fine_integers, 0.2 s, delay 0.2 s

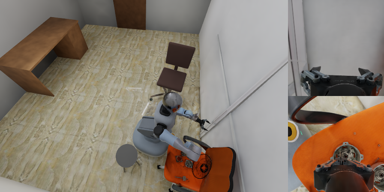R 329 -158 30, 2 5 -100, 90 -43 0, 3. L 544 199 169, 96 -16 -23, -16 -99 1, 103. Camera 20 -667 1760, -21 52 -83, 93 37 0
32851,-15820,3030,-26332,-16576,-651,305,54414,19935,16872,23794,-1756,18720,10340

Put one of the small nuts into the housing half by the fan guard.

32835,-15834,2869,-26327,-16585,-650,1805,54414,19935,16872,23794,-1756,18720,10340
